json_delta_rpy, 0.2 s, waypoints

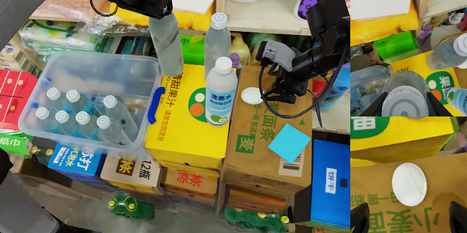R 450 -86 48, 9 52 -85, 98 -17 -1, 77. L 444 167 275, 54 -17 -82, -30 -95 0, 36. Camera 63 30 590, 43 17 -89, 19 -98 -10

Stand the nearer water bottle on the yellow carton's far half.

{"right": {"position": {"x": 0.1, "y": 0.0, "z": 0.1}, "grip": 0.77}, "left": {"position": {"x": 13.3, "y": -15.5, "z": -38.2}, "rotation": {"roll": 0.9, "pitch": 2.8, "yaw": -1.6}, "grip": 0.00}}
